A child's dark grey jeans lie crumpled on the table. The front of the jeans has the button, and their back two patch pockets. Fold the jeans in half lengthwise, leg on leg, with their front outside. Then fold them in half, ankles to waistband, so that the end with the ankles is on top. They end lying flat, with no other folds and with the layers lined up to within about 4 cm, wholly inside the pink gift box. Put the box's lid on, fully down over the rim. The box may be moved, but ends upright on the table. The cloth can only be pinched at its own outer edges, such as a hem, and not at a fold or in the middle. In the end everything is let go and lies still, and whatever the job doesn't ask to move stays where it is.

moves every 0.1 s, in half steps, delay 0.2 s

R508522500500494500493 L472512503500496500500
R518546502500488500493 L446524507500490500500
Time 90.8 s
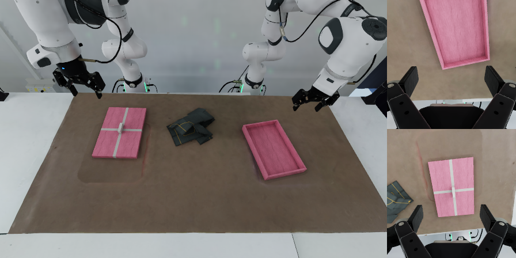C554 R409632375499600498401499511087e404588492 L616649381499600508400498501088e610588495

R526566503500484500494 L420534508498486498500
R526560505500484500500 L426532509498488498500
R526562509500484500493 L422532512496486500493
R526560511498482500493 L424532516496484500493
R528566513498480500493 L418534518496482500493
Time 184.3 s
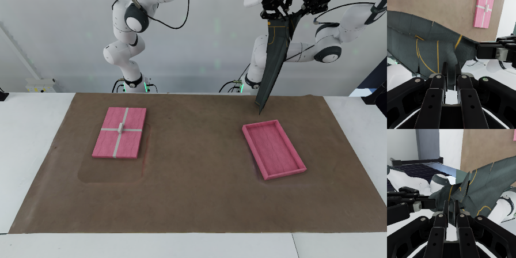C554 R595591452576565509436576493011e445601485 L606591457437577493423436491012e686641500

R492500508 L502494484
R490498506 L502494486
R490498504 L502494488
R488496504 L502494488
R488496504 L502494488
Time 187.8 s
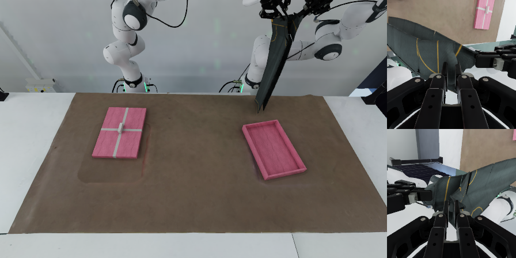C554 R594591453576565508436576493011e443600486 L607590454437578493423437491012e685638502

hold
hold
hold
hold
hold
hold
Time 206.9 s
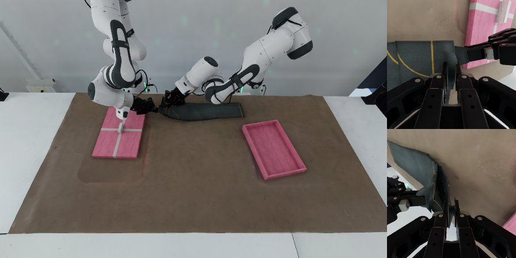C554 R456704425564569533429570491011e408586499 L467700428437577493423437493012e610609458

R500504504 L504502498
R500504504 L504500496
R500504504 L504500494
R500504502 L504500494
L504500494
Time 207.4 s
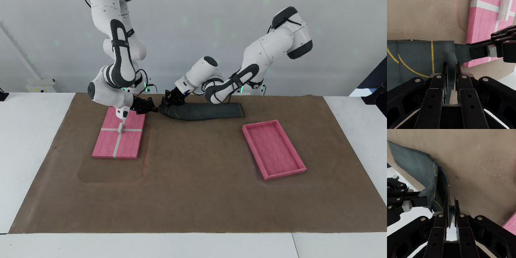C554 R456704425564570533429570491011e408586500 L467701429437578493423437493012e610609458

L504500492
L504500492
L504500492
R500500498498500500514 L504500492502496500514
L504500492
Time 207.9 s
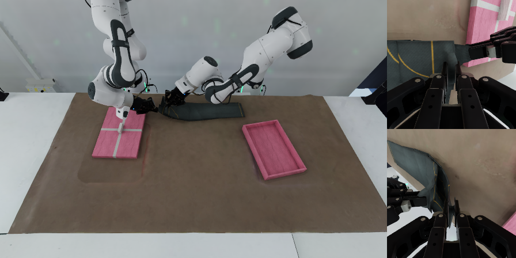C554 R455704426564569533429570491011e408586500 L467701430437578493423437493012e610609458

L504500492
R500500498498500500495 L504500492500498500496
R500502498498500500489 L504500492500500500490
R500502498498500500490 L504500492500500500490
L504500492
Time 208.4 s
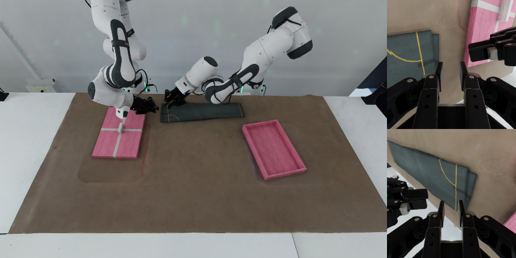C554 R455704426564570533429570491019e408586500 L467701430437578493423437491021e610609458

L504500492
L504500492
L504500492
L504500492
L504502492
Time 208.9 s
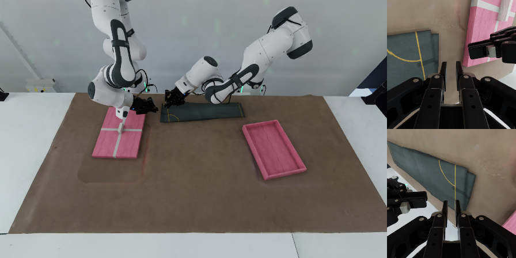C554 R455704425564570532429569491014e409586500 L467700430437578493423437491015e610609458

L506502490
R502500500500500500508 L506502490500498500508
R502498500500502500508 L506502490500500500508
R500498500500502500507 L506502490500500500508
L504502492
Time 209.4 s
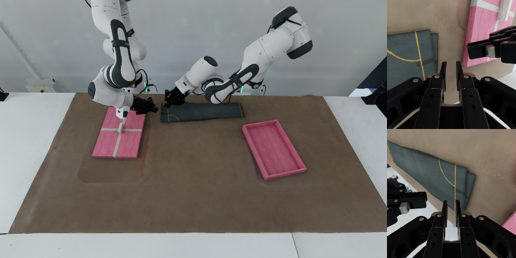C554 R455704426564570532429569490018e409586500 L467700430437578493423437491019e610609458

L502502496
hold
hold
hold
hold
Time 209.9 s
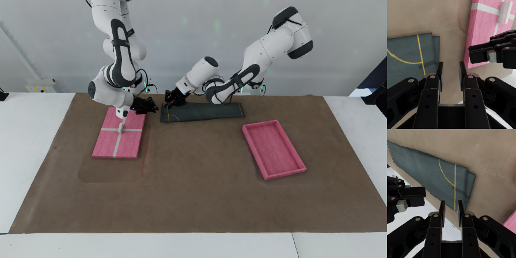C554 R455704426564570532429569490022e409586501 L468700428437578493423437491023e610609458

hold
R498488496 L502488502
R494476492 L506476502
R480448486 L516448504
R468422479 L526424505
R454410479 L538422507
R442410483 L548430511
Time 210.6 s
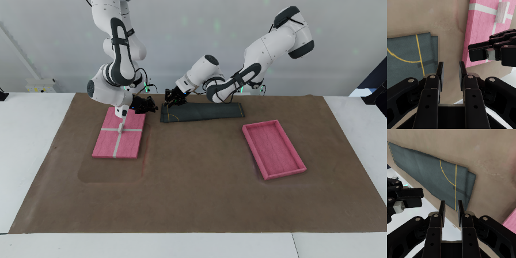C554 R455701425564570531429570490022e409586502 L468697428438578493423437491023e613608459

R424424488500498510500 L558448515502500496506
R412438492498498518500 L562462521502502494506
R402448494493500528500 L566474525504502490515
R396452496489502534500 L567480527504502490510
R414462500489500532500 L558490525506502490509e560512507
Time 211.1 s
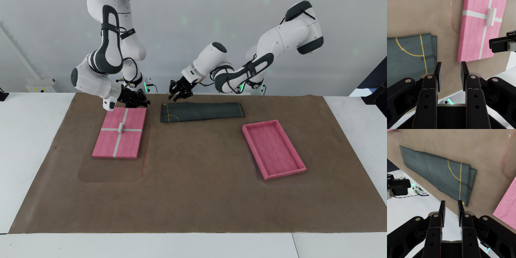C554 R446687421564572527428569490022e409586510 L477683427439579491422439492029e624606463

R410464500487502534507 L559496527506502490511e560514507
R404468500485504538507 L561502529506502488510
R414478500487504534507 L551504529506502490510
R406480496485506538500 L543508527506502492500
R398482498481508542500 L536512525506502494500
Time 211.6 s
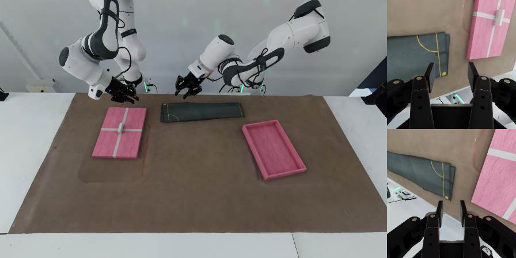C554 R432680419552584518417554486029e412587520 L487679428445583492418444491048e633606467

R414490500485506534500 L526516525504502494500
R410488502483508536506 L518516524504502496500
R402490502481510542506 L512516522
R416494502485508536506 L510516520
R418492502485508536500 L508516520
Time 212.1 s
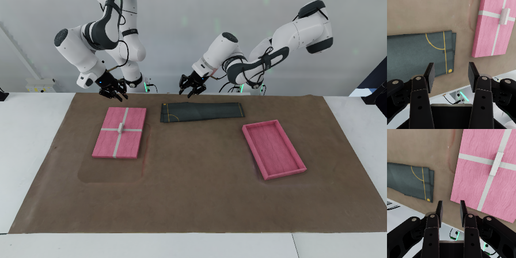C554 R420676417538592506409539484030e415588528 L491678429446584493416446491049e638607468

R420494502485508534500 L508516520
R420494500485508534500 L508514516
R436498505489506528500 L506508510
R442498507491504526506 L504504504
R446498505494504524506
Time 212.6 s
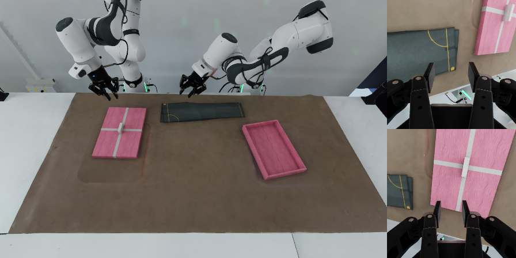C554 R407674416521597492403520486036e420592536 L492680431447585494416447492049e638607468

R446498505494504524505
R450498505496504522500
R454498505496504520500
R456498505498504520500
R456496505498504520500
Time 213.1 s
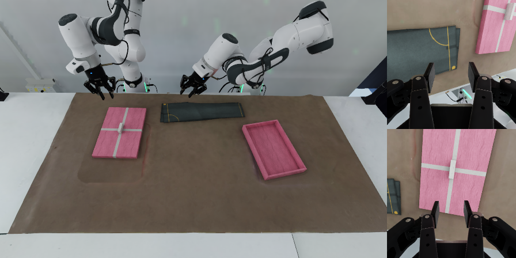C554 R402673415513598485401511487041e422594540 L493680432447585495416447492049e639607467

R456496505498504520500
R462496505498504518500
R468498505500502514500
R474498507502502512500
R476500506504502512500
